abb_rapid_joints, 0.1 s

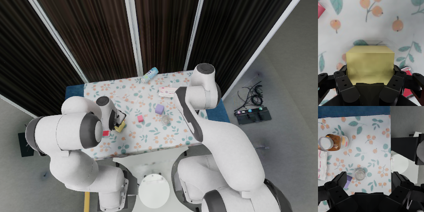R joints 1 -40 0 -154 1 113 46, 326 -245 311, -1 1 -100, -100 1 1, 85. L joints -8 5 4 -161 -2 165 76, 371 227 54, 0 0 -100, -84 55 0, 68. Camera -92 -37 1173, 46 -3 -89, -8 -100 -1
T_ROB_R: MoveAbsJ [0.6,-40.4,-0.2,-154.0,0.5,112.9,45.8], vmax, fine, tool0;
T_ROB_R: g_MoveTo 84.9;
T_ROB_L: MoveAbsJ [-8.1,4.5,4.3,-160.9,-1.8,165.3,76.3], vmax, fine, tool0;
T_ROB_L: g_MoveTo 68.4;

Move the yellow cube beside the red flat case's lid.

T_ROB_R: MoveAbsJ [1.0,-39.5,0.2,-154.8,0.9,114.6,46.3], vmax, fine, tool0;
T_ROB_L: MoveAbsJ [-8.0,2.7,4.5,-161.2,-1.2,163.8,76.0], vmax, fine, tool0;
T_ROB_L: g_MoveTo 28.9;
